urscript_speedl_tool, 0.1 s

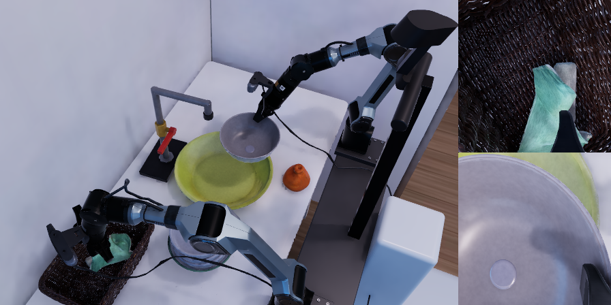R 92 1021 969, -51 86 -9, 33 28 90, 6. L -355 1037 535, -31 95 8, -60 -26 76, 44. Camera 1186, 0 78 63, 100 0 0

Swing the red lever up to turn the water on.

speedl(in_tool([0.000, 0.000, 0.000, 0.00, 0.00, 0.00]), a=5) # right
rq_move(255) # right
speedl(in_tool([-0.100, 0.043, -0.047, -0.29, 0.05, 0.35]), a=5) # left
rq_move(255) # left
